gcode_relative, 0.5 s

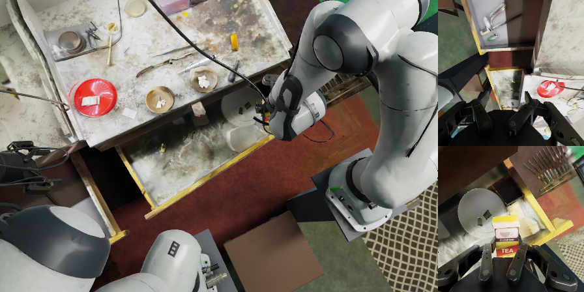R 369 -228 -124, 7 2 -100, -47 -88 -5, 54. L 419 491 168, 1 -41 -91, 100 3 0, 88. Camera 68 143 1021, 23 -11 -97, -44 -90 0

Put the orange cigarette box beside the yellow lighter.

T1 G91 G1 X8.7 Y-38.8 Z124.7 A-0.5 B1.5 C12.3 S53.7
T2 G91 G1 X0.0 Y0.0 Z0.0 A0.0 B0.0 C0.0 S87.4
